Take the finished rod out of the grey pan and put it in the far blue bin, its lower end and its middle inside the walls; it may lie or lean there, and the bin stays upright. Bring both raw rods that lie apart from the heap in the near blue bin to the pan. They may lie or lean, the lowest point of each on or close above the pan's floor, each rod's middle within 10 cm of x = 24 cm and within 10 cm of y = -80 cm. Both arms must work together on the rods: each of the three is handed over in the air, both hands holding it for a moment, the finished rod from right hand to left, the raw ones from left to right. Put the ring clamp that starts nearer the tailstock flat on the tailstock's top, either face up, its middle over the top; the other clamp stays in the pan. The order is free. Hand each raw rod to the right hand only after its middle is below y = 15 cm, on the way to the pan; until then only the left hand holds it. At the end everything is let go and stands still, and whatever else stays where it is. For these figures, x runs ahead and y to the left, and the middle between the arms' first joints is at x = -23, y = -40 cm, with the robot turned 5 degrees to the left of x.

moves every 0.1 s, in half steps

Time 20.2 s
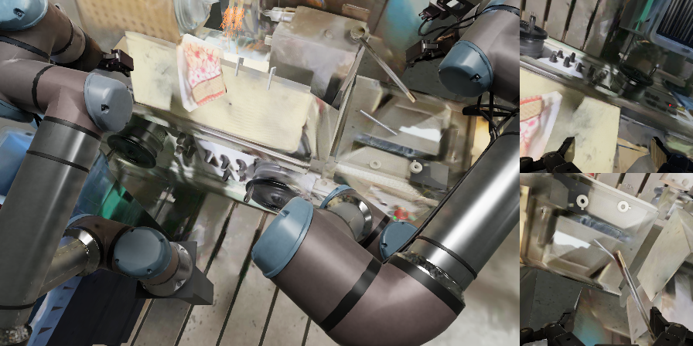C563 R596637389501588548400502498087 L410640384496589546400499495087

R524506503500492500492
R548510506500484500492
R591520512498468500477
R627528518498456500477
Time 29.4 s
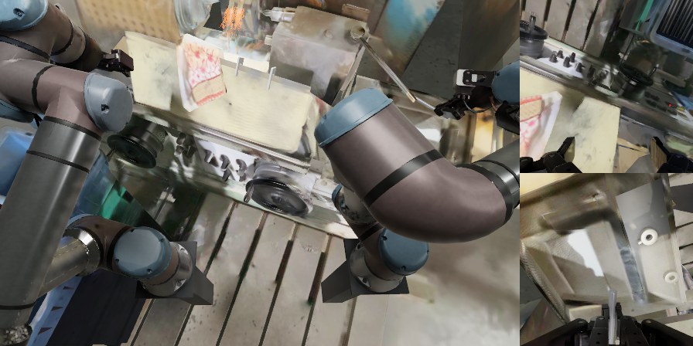C563 R622674386467589532435503424009 L410640384496589546400499495087

R485272481510488498491
R445288483514484495491
R411302482516482495491
R365340484518478495491
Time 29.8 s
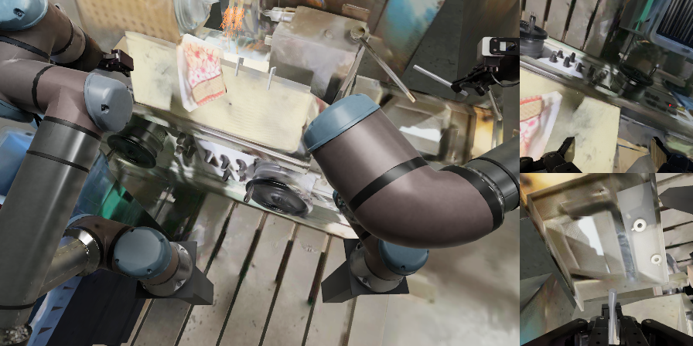C563 R617649384466588534440508420009 L410640384496589546400499495087

R331374488520476495491
R303416491520476495491
R287450494520476495491
R279476494520476493491 L512500497494510498500
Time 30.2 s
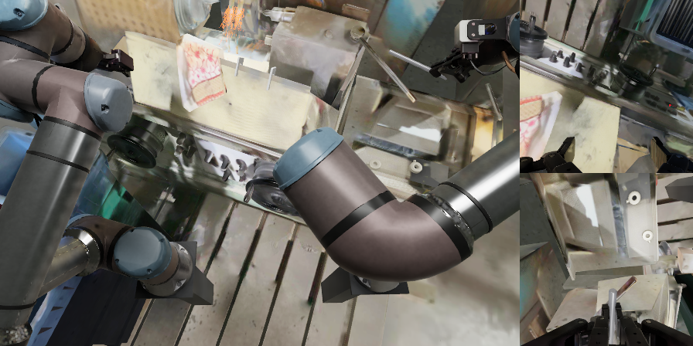C563 R596637383465586537449516416009 L410640384496589546400499495087

R275494495518476495491 L524500495488522497500
R273502495518476495491 L546500492478540495491
R271506495518476495491 L565500487470556491491
R271510493522474495491 L583500484461572490484
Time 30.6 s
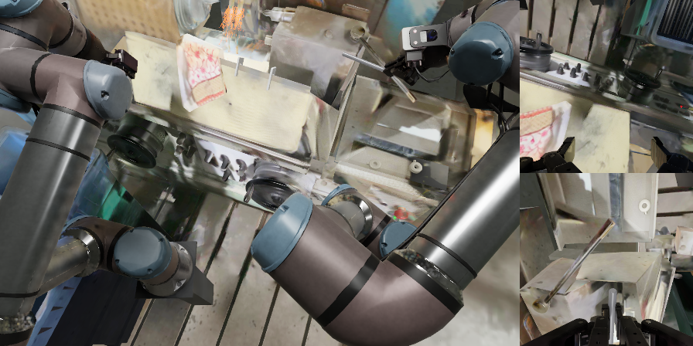C563 R569637383463584540458523412009 L415640383504592539400501509085

R271512491524470493491 L597500481455584488484
R271514487530464493491 L605498479449592486482
R271516483534458492491 L609498477447596484485
R271520477540450490491 L611498477445598485483
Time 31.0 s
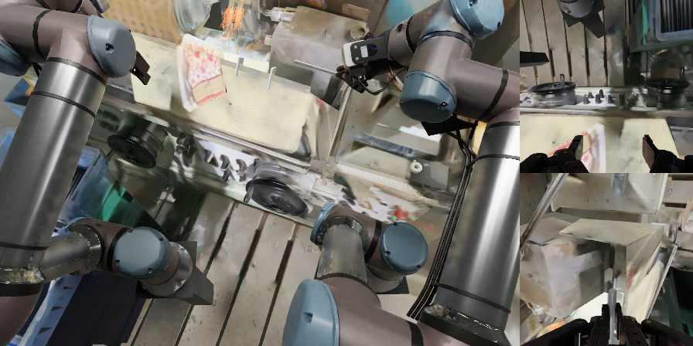C563 R542639383460581544472534410009 L427640381519597515411511543069

R270522473544444490491 L611496477445598485485
R272524469545442488491 L611496477445598485483
R272526467546442490491 L611496477445598485486
R274524465542448490491 L611496475445598485483
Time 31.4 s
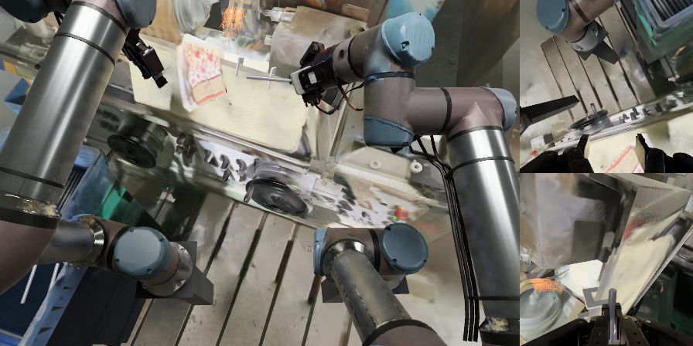C563 R515642380453575547495551414009 L441640378524596483436529571055

R276522461536454492491 L609496475445598485486
R296518462528464495491 L599496477449590484485
R314514463522472495491 L591496480455582486488
R352510469514482497491 L573496484463566488490
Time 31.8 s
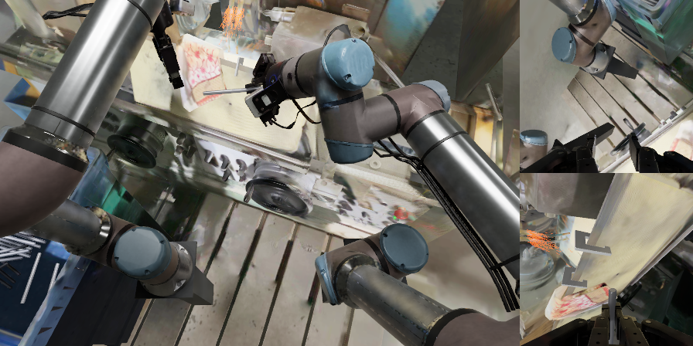C563 R490645376448570548511562422009 L453640376517588455468548582041

R383504476510488498491 L557496487472552491493
R423500484506494500491 L538498492480534495500
R453498490 L524498495488520497500
R474498495 L514500497494510498500
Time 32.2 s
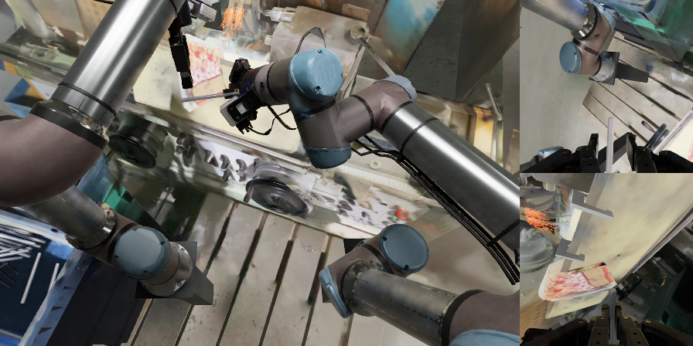C563 R479646374446569548514564424009 L458640374511582444483557581036

R488496497 L506500500496506498500
R494496498
R496496498
R498496500
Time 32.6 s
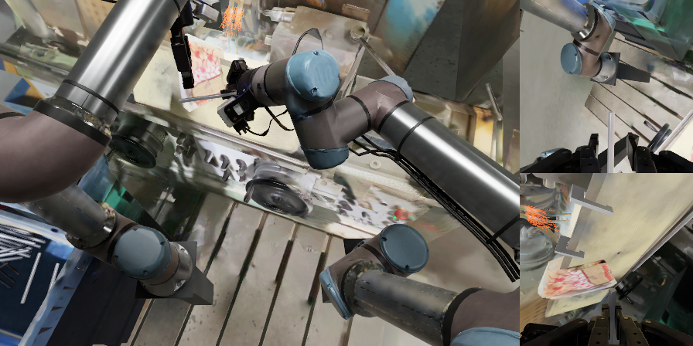C563 R478646373446569548514564424009 L458640374511582443485558580036

R498496500
R498496500
R500496500
R500496500
R500496500
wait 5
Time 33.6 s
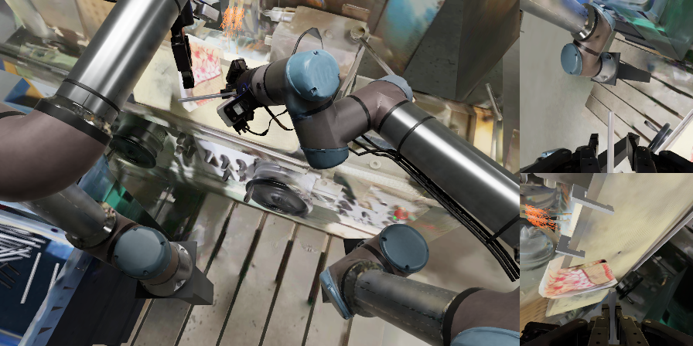C563 R478645373446569549514564425009 L459640374511581443485558580036

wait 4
L503518486
L507538472
L508550464
L508556460
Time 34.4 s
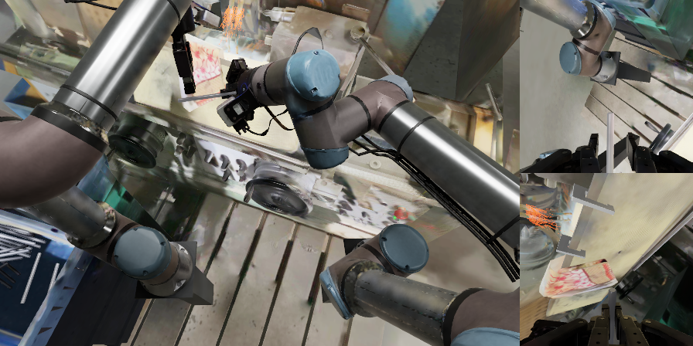C563 R478645373446569549514564425009 L459643372511582443485558580036

L506544468
L505530478
L503518488500500500464
L502510492500500500464
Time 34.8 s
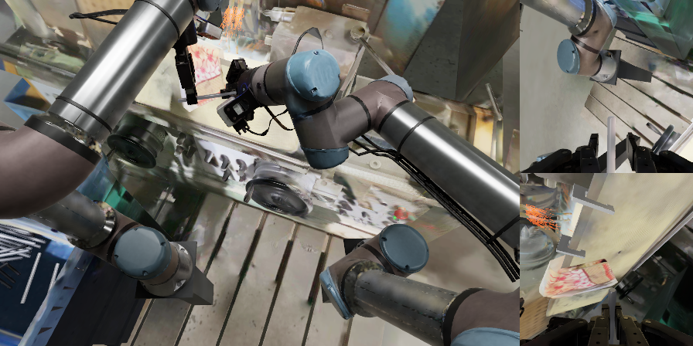C563 R478645373446569549514564425009 L460647369511582443485558580036

L502504496500500500464
hold
L500502498500500500474
L500502498500500500489
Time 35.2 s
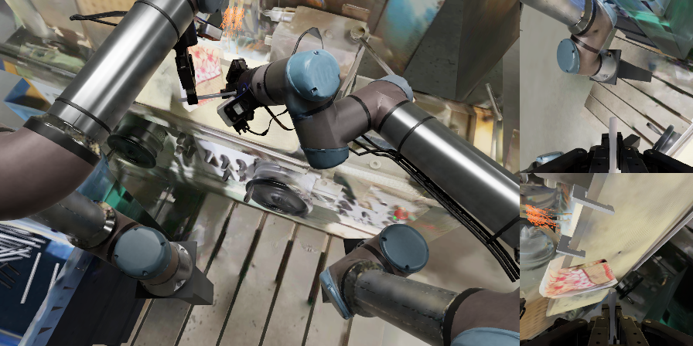C563 R478645373446569549514564425009 L460648369511582443485558580010

L500502500500500500490
L500500500500500500490
R500500500500500500527 L500500500500500500490
R500500500500500500527
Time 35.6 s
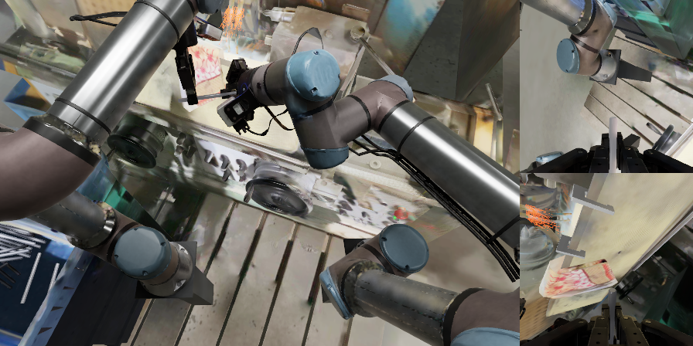C563 R478645373446569549514564425009 L460648369511582443485558580010

R500498498500500500527
R500498498500500500527
R515482487500500500524 L478500495
R529466477500500500507 L455500490
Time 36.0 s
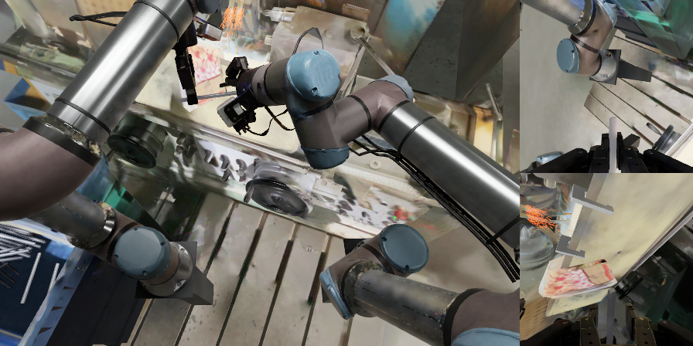C563 R478645373446569549514564424036 L459648369511582444485558580010

R571448471492506502500 L413500484502502500490
R605434469484510503500 L379502480504504502490
R648448491468520506506 L341502482514510501490
R679464512456530508505 L315502485522516499490
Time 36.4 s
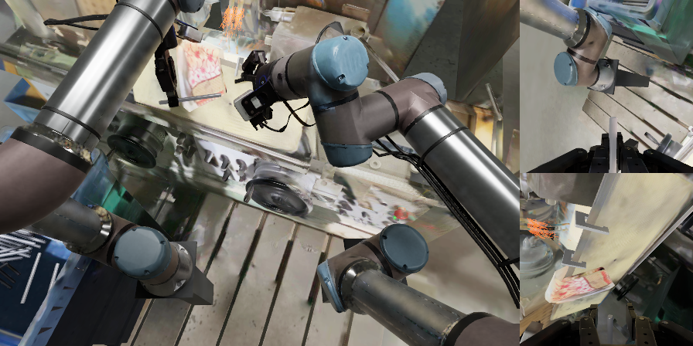C563 R490639371448572546510559420036 L446648367510583445486556582010

R702480528446536509509 L295502490532524498490
R714492540438542511509 L286502496538530498490
R720498540439542513509 L279504494544534498490
R724500535441542513506 L277506493546534500490
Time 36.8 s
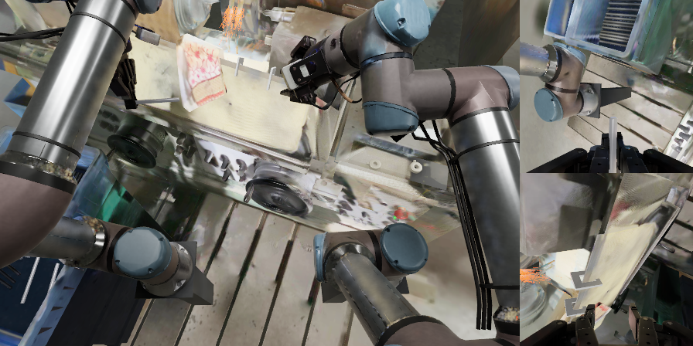C563 R515638375452580536495538408044 L421648366506590458496542590010

R725502521447538513507 L277514485544534500490
R727502509452534510505 L279520477542532500490
R728502491460528510506 L282530462538530500490
R727504475466524508505 L285538452536528500490
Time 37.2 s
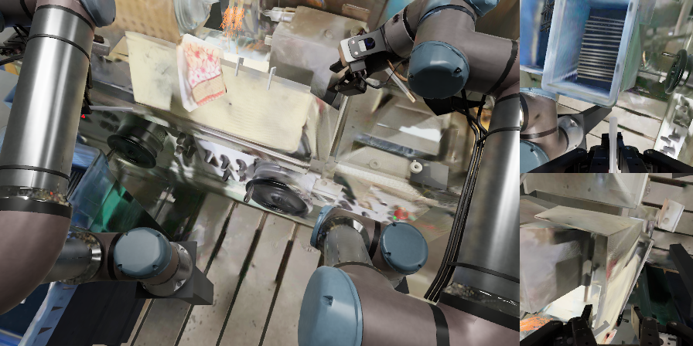C563 R543639378453585525480518404049 L394650364502597474509525596010

R724504457474518507505 L289546440532526500490
R724504443480512505500 L292552430530524501490
R721504431486508505500 L298556426528522501490
R719504426488506505500 L302558421528520499490
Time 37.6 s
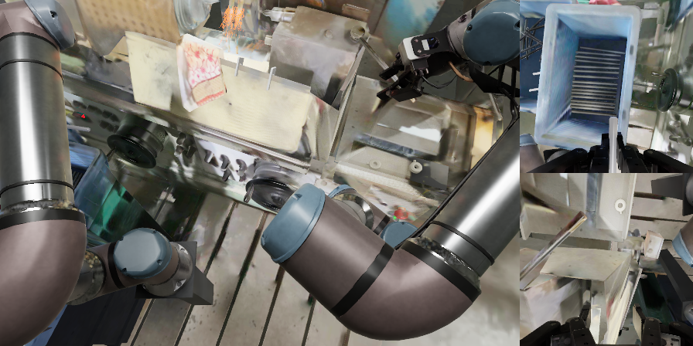C563 R571640372453586520473508404053 L369656357500599487519512597010

R719504422492506504500 L322554426524518499490
R716504420492506502500 L339550432522516499490
R716512418492506502500 L371542446516514499490
R716520418492504502500 L400534457512510499490
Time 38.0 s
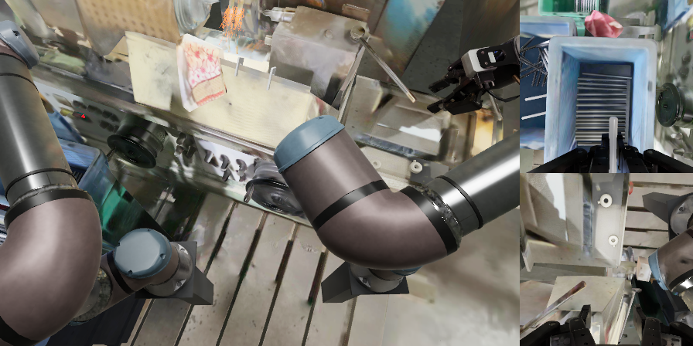C563 R597641363453586518471504404054 L350662349500600497526503597010

R703554422492504502500 L433522471508508500490
R691586427494504502500 L459514482504504500490
R647634443494504500500 L480508491
R608672457 L490506496
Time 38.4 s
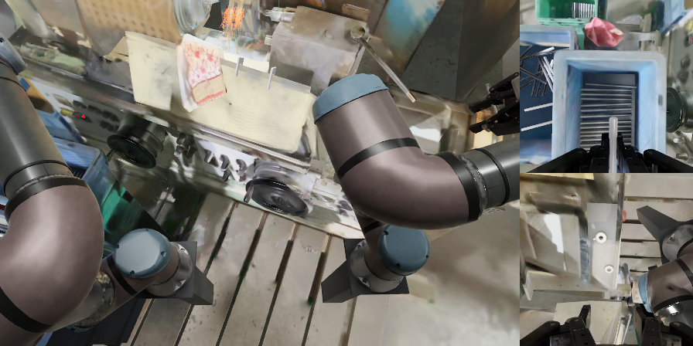C563 R620650355452586517469501405054 L344664346500600499528501596010

R557700475 L496504498
R518716489
R484722501
R464726510
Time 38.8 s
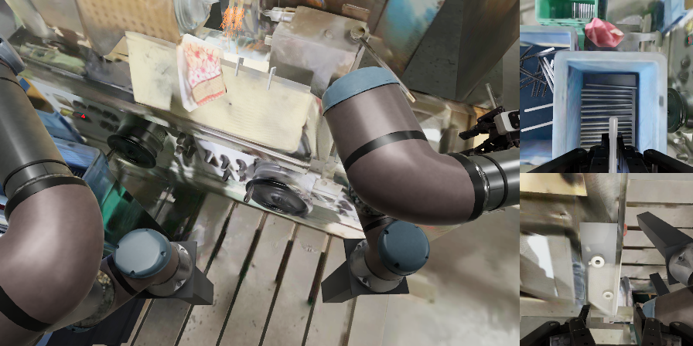C563 R624675353452587516468500405054 L343664346500600499528500596010

R435718519
R411708528
R376678540
R348652547
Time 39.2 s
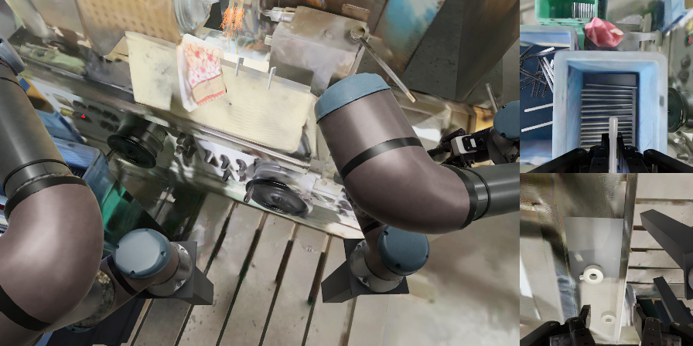C563 R615700356453587516468500405054 L343664346500600499528501596010

R340612550
R340580550
R366554542
R389534533
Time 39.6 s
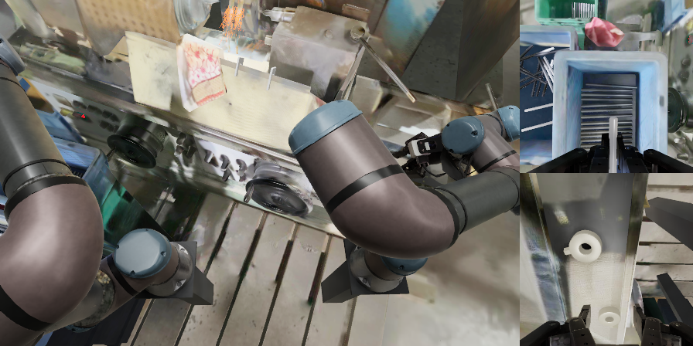C563 R596711362453587516468500405054 L343664346500600499528501596010

R425520524
R453512514
R474506507
R488502503
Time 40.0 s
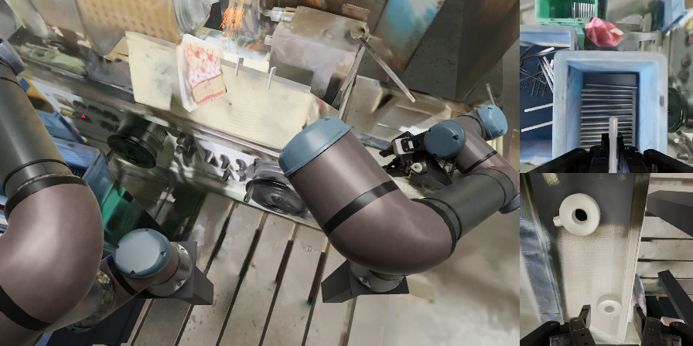C563 R589713364453587516468500405054 L343664346500600499528501596010

R494502502
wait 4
R492508502 L500522500
R488518505 L500546500
R482526507 L500588500
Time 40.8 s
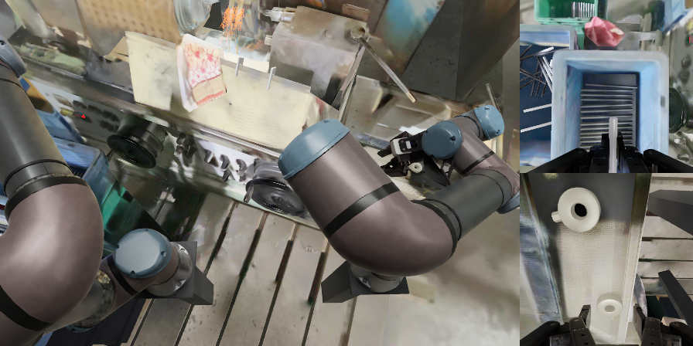C563 R588714365453587516468500405054 L343666346500600499528501596010

R480530509 L500622500
R484524507 L500660500
R488516505 L500688500
R494510502500500500460 L502694498
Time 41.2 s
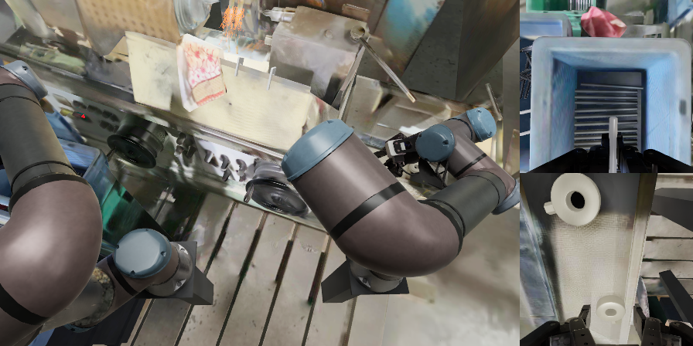C563 R586717366453587516468500405054 L343684347500600499528500596010

R496506502500500500460 L502694498
R498504502500500500460 L502670498
L502646498
R500500500500500500460 L502610498
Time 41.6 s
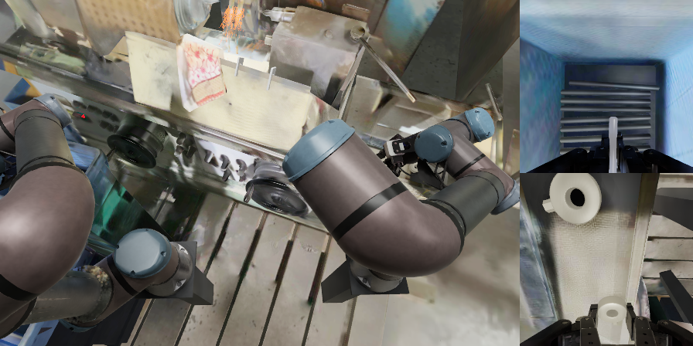C563 R586718366453587516468500405036 L343705346500600499528500596010

R500500500500500502464 L502584498
R500500500500500502464 L502554498500500500514
R500500500500500502464 L502532498500500500513
L502516498500500500513
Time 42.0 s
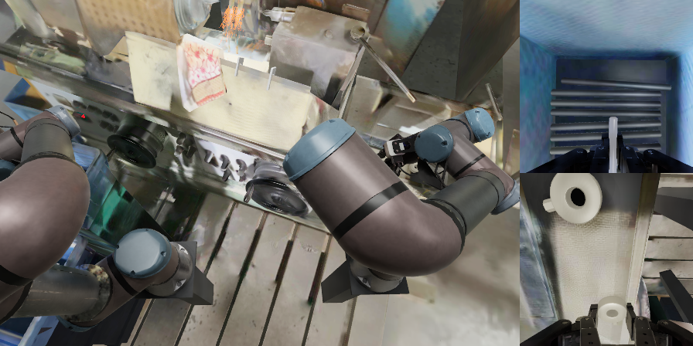C563 R586718366452586516468500405036 L343712346500600500528500596011

L502508498500500500513
L500504500500500500510
hold
hold
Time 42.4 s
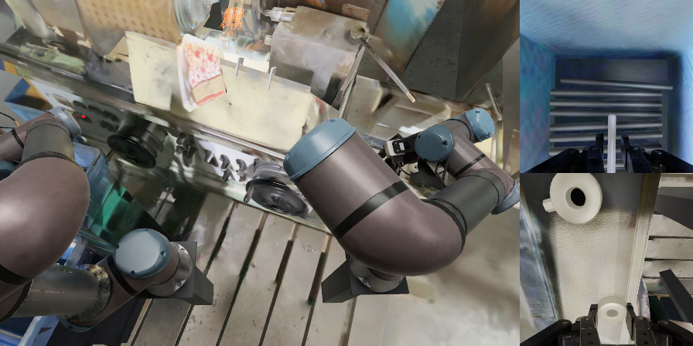C563 R586718366452586516468500405036 L343713346500600500528500596023

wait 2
R516484493 L500478500
R531468488 L500452498
R573458475 L500406498
R608452465 L500368500
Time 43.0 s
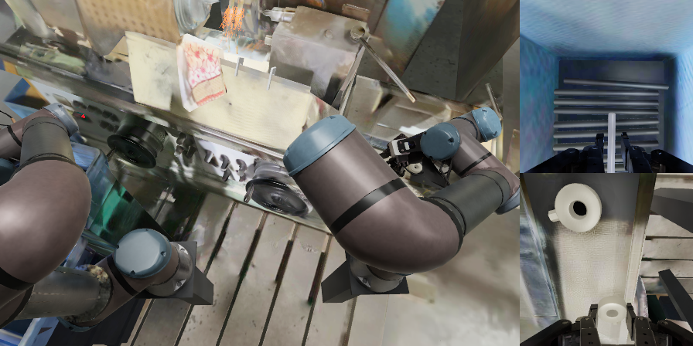C563 R590715365452586516468500405036 L343708346500600499528501596023

R646444451 L500328500
R669436442 L500302498
R664402444 L495288478502488498500
R650370447 L492284456504474498500
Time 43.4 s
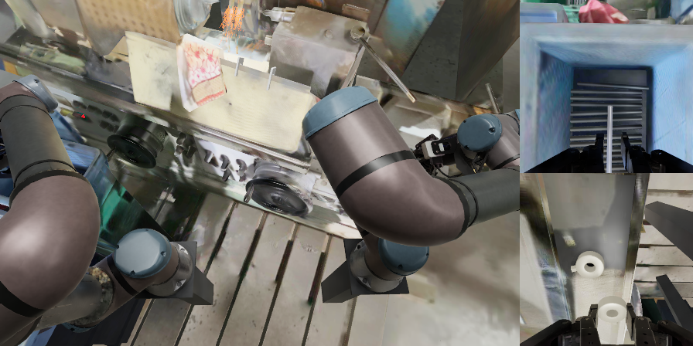C563 R608707359452586516468500405036 L343686346500600500527500596023

R610332461 L482326415506448494500
R577306472 L472368381508426492500
R547288482 L465420354510408490500
R529278487 L460458338509398488500
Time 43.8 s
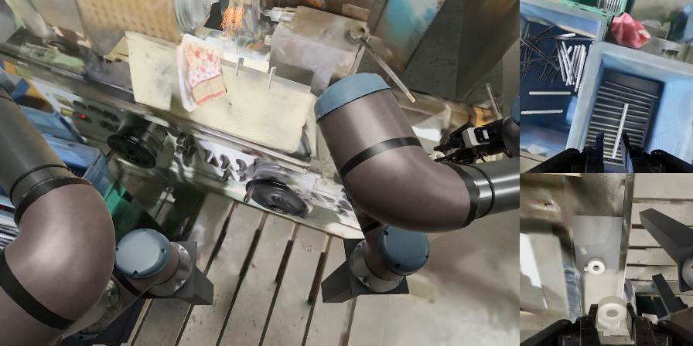C563 R619686356452586516468500405036 L339669334503600503500497600023

R518272491 L458482330509394486500
R512270495 L458496328509390486500
R495274512 L456502326509390486505
R481278529500502498490 L456506326509390486505
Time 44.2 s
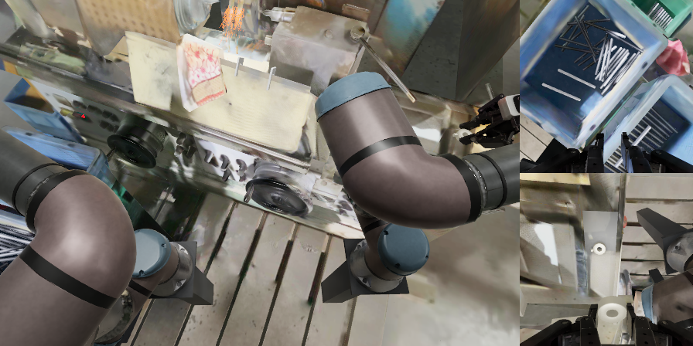C563 R621659355452586516468500405036 L334668313507599509456495590023

R449304563500504498490 L456508326511390485506
R422326592500506500490 L454510326511388487506
R396372621500508500490 L456524328511388487500
R377410642500508500490 L456540332509388488500
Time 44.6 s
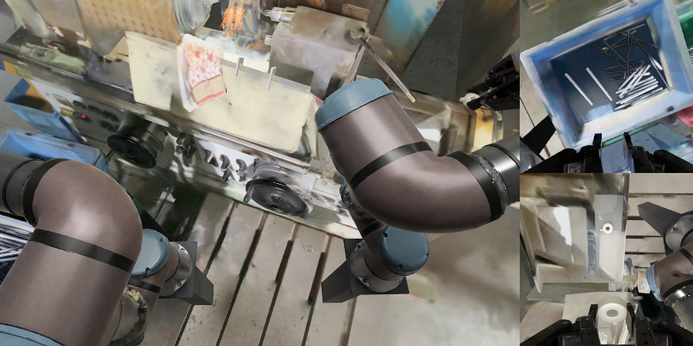C563 R613638365453586517466500406036 L329670292506598516420495560028

R361448655500508500490 L463586356509396488500
R354474663500510500490 L472630379509404488500
R350492667500510500490 L484674419508424490500
R348502669500510500490 L496700452506440492500
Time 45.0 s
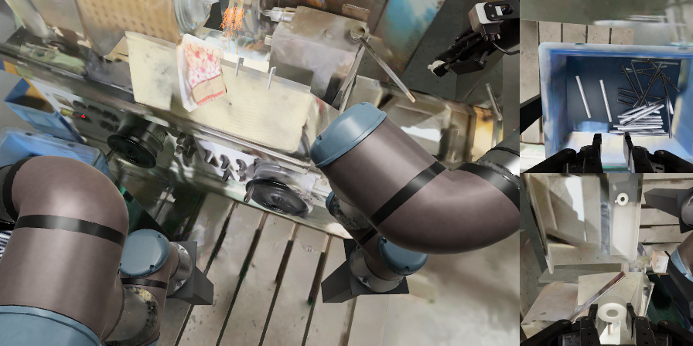C563 R597633385454587519463500407036 L324684278503597522403498524028

R346508670500510500490 L503716480504456494500
R344510670500510502490 L510724496504466496500
R344512670500508502490 L512726503502476498500
R344512670500508502490 L516726507502484498500
